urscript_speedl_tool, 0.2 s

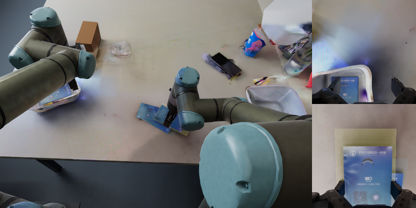R 117 840 424, -6 100 2, -46 -1 -89, 79. L -305 731 528, 0 100 -1, 43 0 -90, 87. Camera 858, 5 86 51, 100 -6 0

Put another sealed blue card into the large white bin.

speedl(in_tool([0.022, -0.015, -0.177, -0.01, 0.01, 0.11]), a=5) # right
rq_move(63) # right
speedl(in_tool([0.000, 0.000, 0.000, 0.00, 0.00, 0.00]), a=5) # left
rq_move(0) # left
